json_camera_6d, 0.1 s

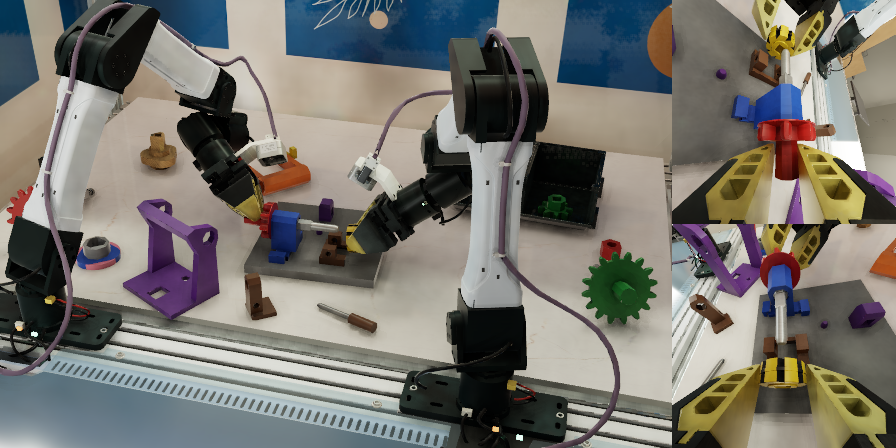R 32 19 1312, -79 46 41, 24 -38 89, 43. L -122 -13 1338, 57 78 -28, -14 -24 -96, 20. Camera 756, 0 -85 -52
{"right": {"position": [0.032, 0.019, 1.312], "rotation": [-0.563, -0.805, -0.184, 0.244, -0.375, 0.894], "gripper": 0.043}, "left": {"position": [-0.122, -0.013, 1.338], "rotation": [0.812, -0.583, 0.026, -0.141, -0.239, -0.961], "gripper": 0.020}}

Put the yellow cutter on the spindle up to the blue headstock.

{"right": {"position": [0.026, 0.006, 1.307], "rotation": [-0.515, -0.818, -0.257, 0.211, -0.412, 0.886], "gripper": 0.000}, "left": {"position": [-0.122, -0.013, 1.338], "rotation": [0.812, -0.583, 0.025, -0.142, -0.239, -0.961], "gripper": 0.000}}
